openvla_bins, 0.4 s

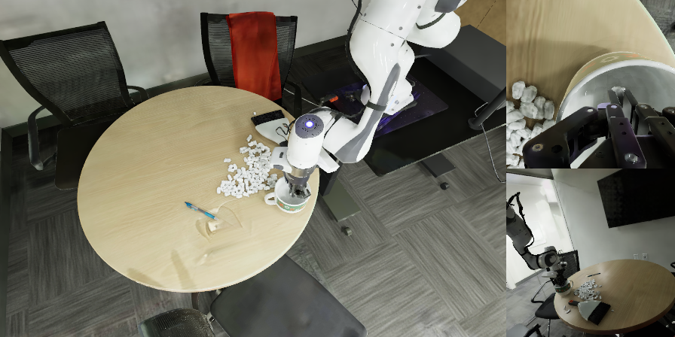R 140 82 956, 2 54 84, 48 73 -48, 10. Camera 897, 0 -55 -83

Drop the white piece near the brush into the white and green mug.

128 128 128 128 129 129 0
